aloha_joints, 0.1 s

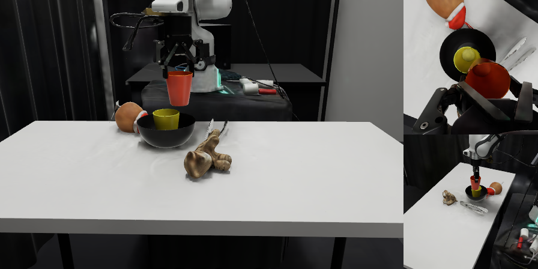R joints -1 -1 -3 -141 -4 141 -31, 474 -35 195, 1 -1 -100, -50 86 -1, 77. Camera 1425 80 373, -94 -5 -34, -5 100 -1
[-0.020, -0.023, -0.054, -2.461, -0.075, 2.461, -0.544, 0.90]

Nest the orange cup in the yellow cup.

[-0.052, 0.025, -0.088, -2.424, -0.052, 2.473, -0.671, 0.43]
